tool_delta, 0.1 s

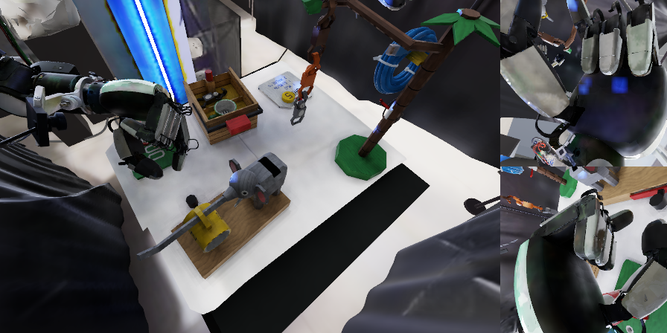R -131 325 195, 35 75 -56, -94 23 -26, 18, tips 15 93 76, 16 49 80, 15 73 13, 34 72 4, 50 73 -9. L 228 147 386, -21 82 -53, -23 -57 -79, 34, tips 35 -105 68, 35 -44 70, 19 -73 9, 32 -72 -5, 47 -70 -19. Camera 402, 2 85 52, 100 -2 0

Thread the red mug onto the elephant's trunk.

R493505488496484504498t500500500i500500500l500500500 L500500500500500500503t500500500i500500500
